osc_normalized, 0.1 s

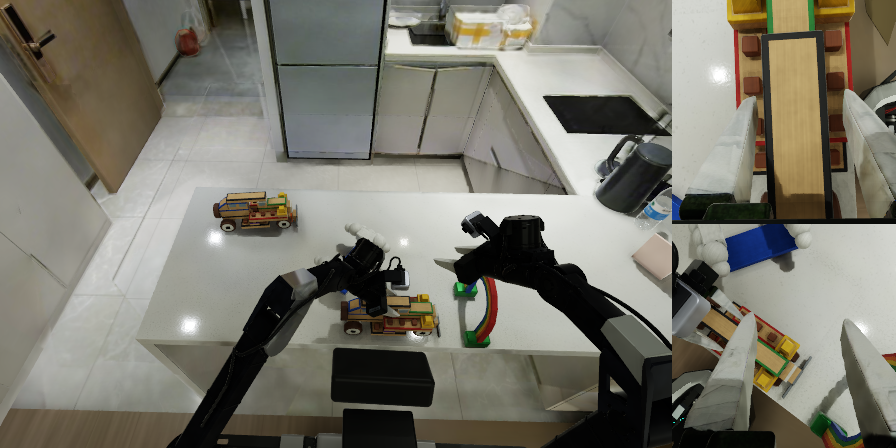R 386 -195 303, 62 45 -64, 59 -81 0, 50. L 352 -86 128, 0 -68 -73, -100 -1 0, 50. Camera -76 50 957, 64 2 -77, 4 -100 1

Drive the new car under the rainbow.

[0.000, 0.000, 0.000, 0.000, 0.000, 0.000, 0.00, 0.004, 0.035, 0.041, 0.000, 0.000, 0.000, -0.01]
